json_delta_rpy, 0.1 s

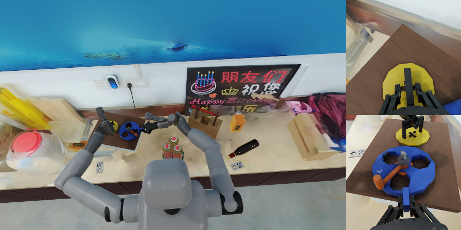R 529 195 153, 2 90 -44, 100 -2 1, 10. L 569 433 175, 56 30 -77, 48 -88 0, 28. Camera -85 -13 1249, 55 -1 -83, -5 -100 -2

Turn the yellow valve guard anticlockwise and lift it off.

{"right": {"grip": 0.00}, "left": {"position": {"x": -0.4, "y": 0.0, "z": 0.0}, "rotation": {"roll": 0.0, "pitch": 0.1, "yaw": 0.0}, "grip": 0.45}}
